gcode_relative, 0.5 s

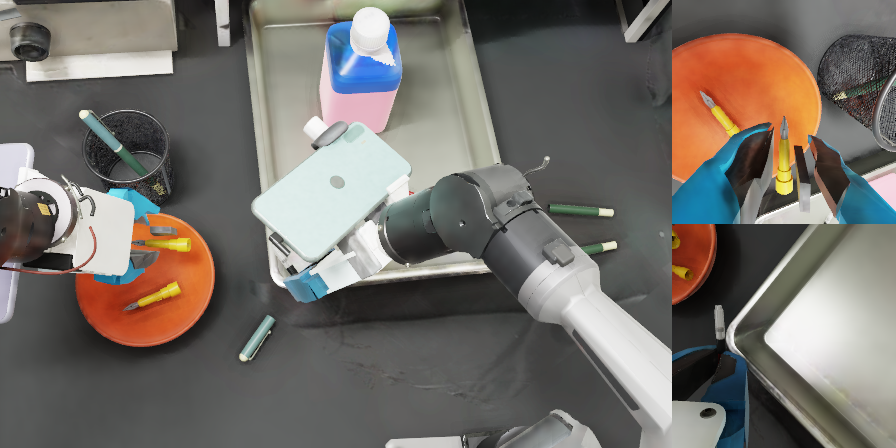R 226 -78 78, 18 37 -91, 57 -79 -21, 3. L 294 80 80, 25 -23 -94, 93 -19 30, 6. Camera 4 3 866, 34 -15 -93, -18 -98 9

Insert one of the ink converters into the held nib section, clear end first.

T1 G91 G1 X-30.3 Y25.9 Z9.9 A12.1 B0.9 C-8.0 S0.0
T2 G91 G1 X4.8 Y-18.0 Z13.8 A2.0 B-8.4 C-14.2 S0.0
